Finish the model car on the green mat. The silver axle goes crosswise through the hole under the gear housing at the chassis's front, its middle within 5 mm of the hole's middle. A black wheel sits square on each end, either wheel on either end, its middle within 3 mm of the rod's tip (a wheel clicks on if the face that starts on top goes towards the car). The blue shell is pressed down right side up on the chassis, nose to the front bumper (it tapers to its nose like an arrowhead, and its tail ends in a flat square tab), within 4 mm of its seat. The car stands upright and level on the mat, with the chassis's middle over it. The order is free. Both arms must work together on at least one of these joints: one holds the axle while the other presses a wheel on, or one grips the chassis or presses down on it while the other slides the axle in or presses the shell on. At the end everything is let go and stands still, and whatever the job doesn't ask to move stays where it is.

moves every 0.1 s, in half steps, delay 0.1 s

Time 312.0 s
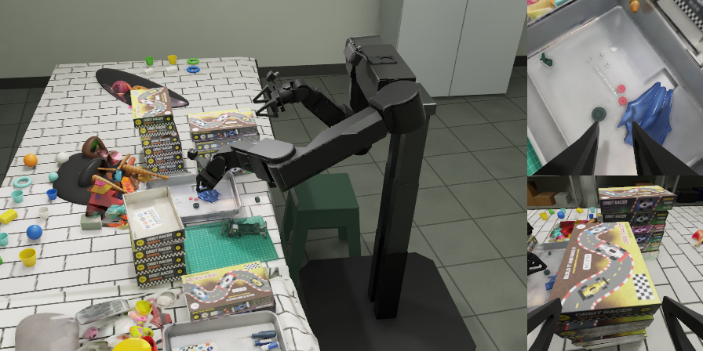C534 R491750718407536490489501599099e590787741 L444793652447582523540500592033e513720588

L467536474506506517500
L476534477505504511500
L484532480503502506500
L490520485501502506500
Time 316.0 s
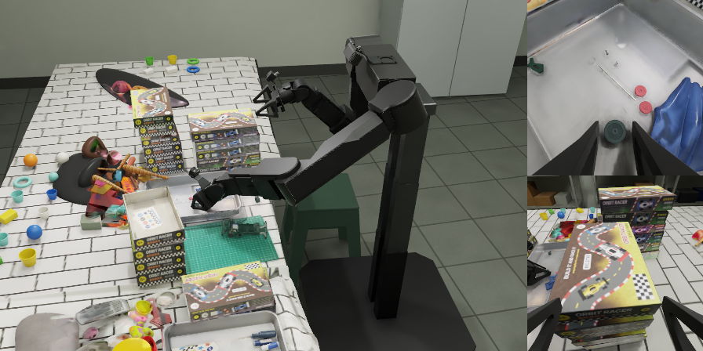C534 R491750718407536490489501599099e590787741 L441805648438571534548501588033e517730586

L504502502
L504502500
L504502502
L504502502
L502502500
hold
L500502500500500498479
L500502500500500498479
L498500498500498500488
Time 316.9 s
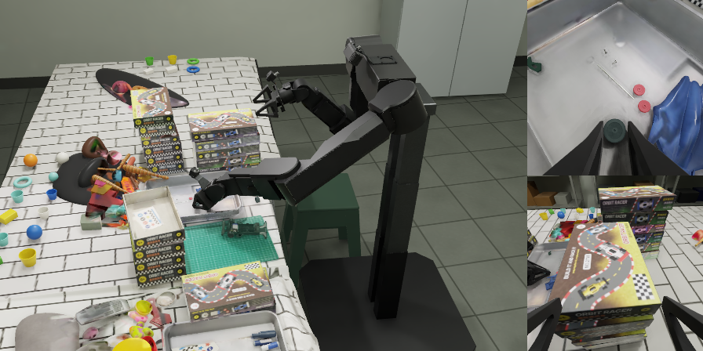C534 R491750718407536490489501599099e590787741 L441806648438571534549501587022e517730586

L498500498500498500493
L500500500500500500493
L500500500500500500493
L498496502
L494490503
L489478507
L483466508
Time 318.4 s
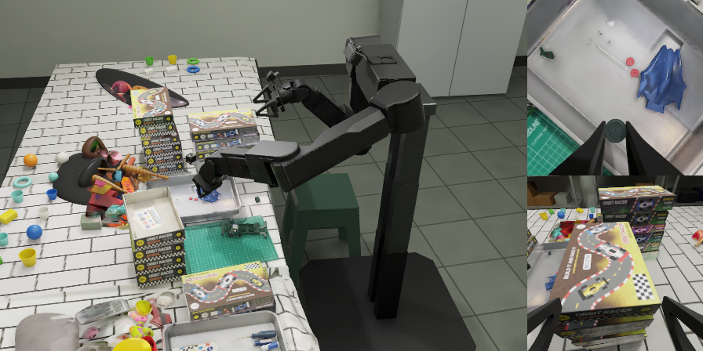C534 R491750718407536490489501599099e590787741 L450791639469591526564499577020e515712579

L552480425472536479490
L548476425470536481490
L553482419468536481490
L553486417465536484490e515472473
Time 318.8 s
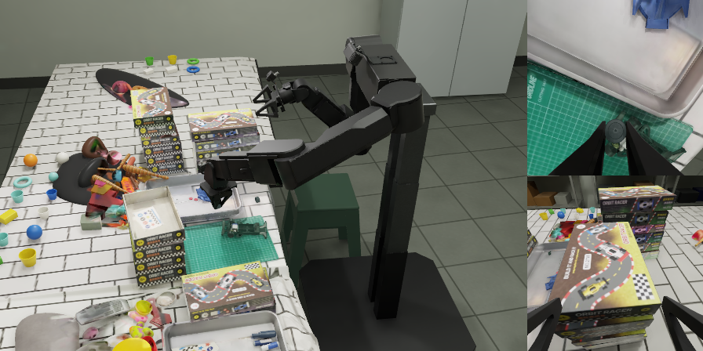C534 R491750718407536490489501599099e590787741 L463791623493599512582499558020e518706572

L553484419465536486490e515474473
L556484427469534487490
L554484427463538490490
L554484427463538492490
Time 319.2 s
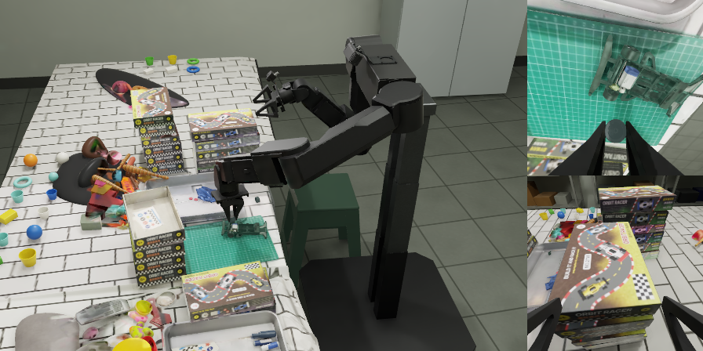C534 R491750718407536490489501599099e590787741 L476791606505599486594500535020e520702568

L544502448467532492490
L532516463470526495490
L514530483476520497490
L506540505480518496490
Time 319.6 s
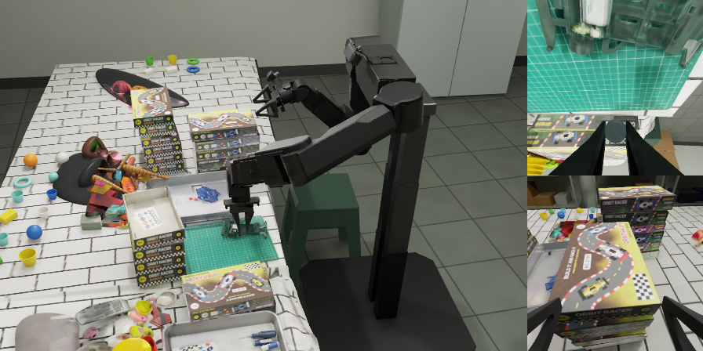C534 R491750718407536490489501599099e590787741 L484793594505592461599502516020e521700567

L501544512482514496490
L498542504484510498490
L492528497490504501490
L494522497
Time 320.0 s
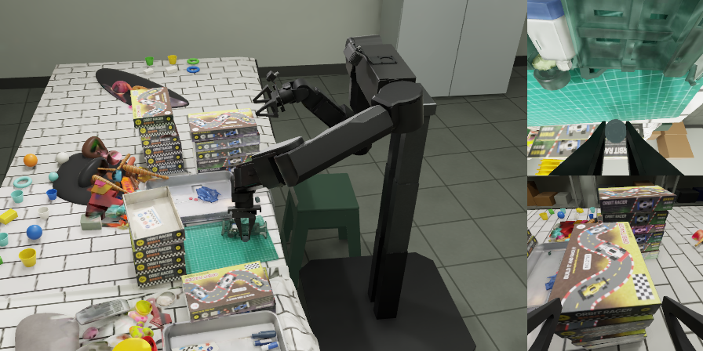C534 R491750718407536490489501599099e590787741 L485800595503587451600500506020e517705573

L494516499e502522500
L494516499e502522498
L493514505
L490506501
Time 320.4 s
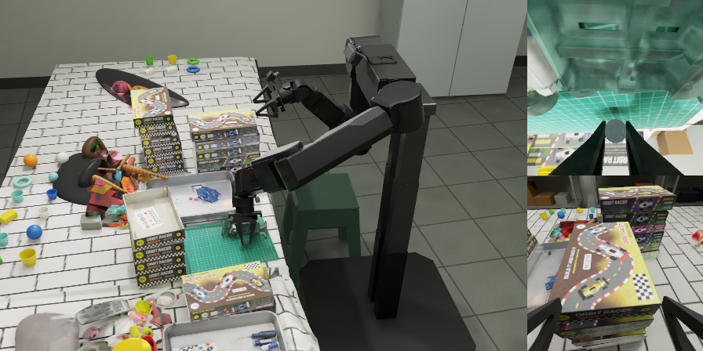C534 R491750718407536490489501599099e590787741 L485805595504586449600500506020e517709574

L488500503
L491502505
L491502507
L491500507
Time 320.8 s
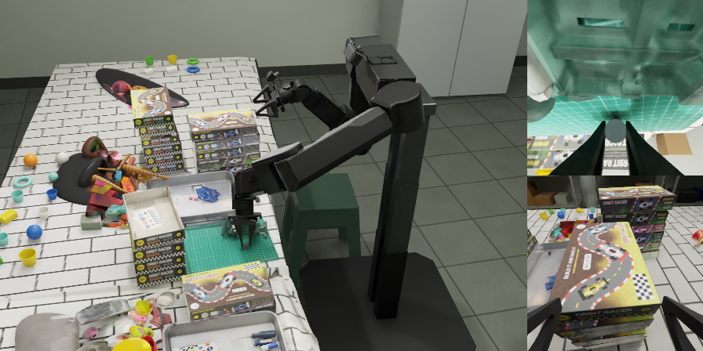C534 R491750718407536490489501599099e590787741 L485806594504586449600500507020e517709574

L491500507
L491500507
L491500507
L493500507
L495500506
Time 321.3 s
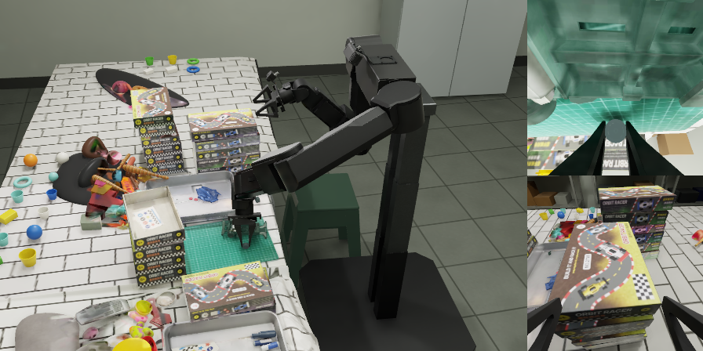C534 R491750718407536490489501599099e590787741 L485806594503586449600500506020e517710575

L496500504
L498500504
hold
hold
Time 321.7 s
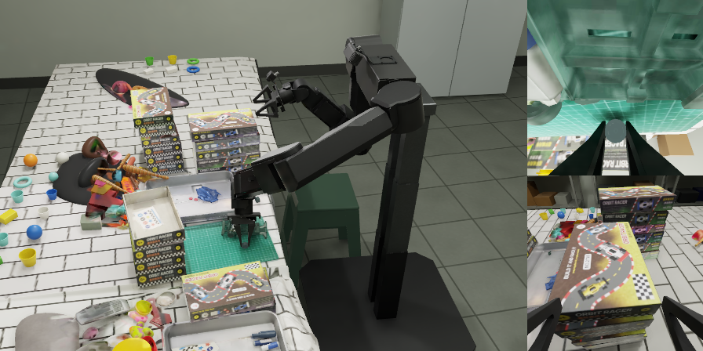C534 R491750718407536490489501599099e590787741 L484806595503586449600500506020e517710575

hold
hold
L500500500500500500515
L500500500500500500515
L500498500500500500512
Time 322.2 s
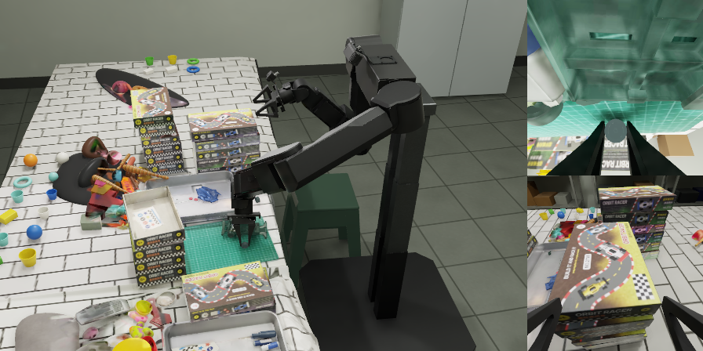C534 R491750718407536490489501599099e590787741 L484806595503586450600500506026e517710575

hold
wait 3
L498492498
L500486502
L499476506
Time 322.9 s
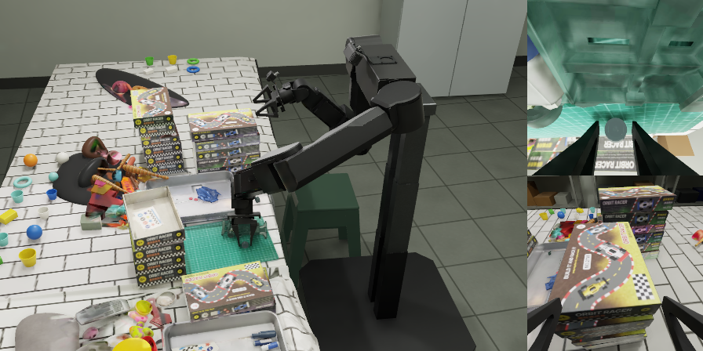C534 R491750718407536490489501599099e590787741 L484806595503586449600500506032e517710575

L499464512
L486452521508492503500
L477450528514482503500
L464460534517472506500
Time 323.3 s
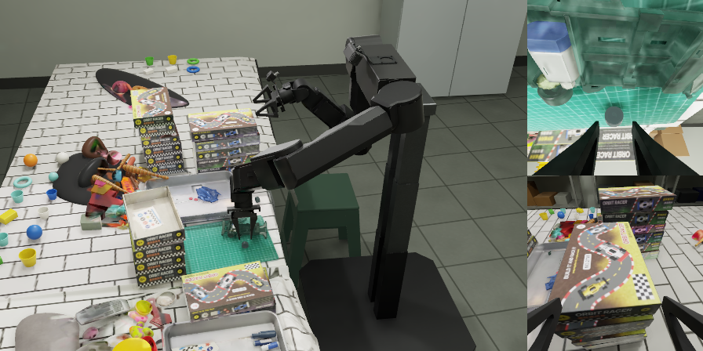C534 R491750718407536490489501599099e590787741 L484800599506588453599499510032e516707575

L454470537519466506500
L441478542523458510486e485482525
L436482556527452513486e483484530
L432480551522452516492
